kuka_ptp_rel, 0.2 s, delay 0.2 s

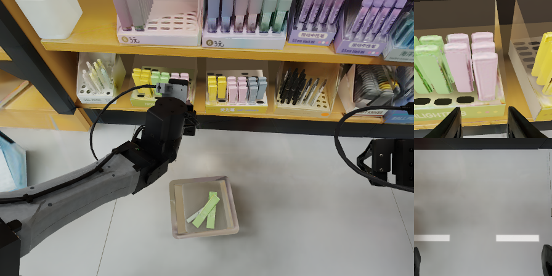R joints -13 76 97 -83 -7 -12, 275 -317 309, 49 2 -87, 2 -100 -1, 98. L joints -31 100 63 15 -28 -10, 472 78 194, 94 -3 -34, -4 -100 -2, 37. Camera 74 -18 678, 53 4 -85, 7 -100 0

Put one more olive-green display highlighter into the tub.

R: GRIP(98.2)
L: PTP_REL {A1 0.05, A2 0.06, A3 -0.08, A4 0.19, A5 0.11, A6 0.10}
L: GRIP(38.1)
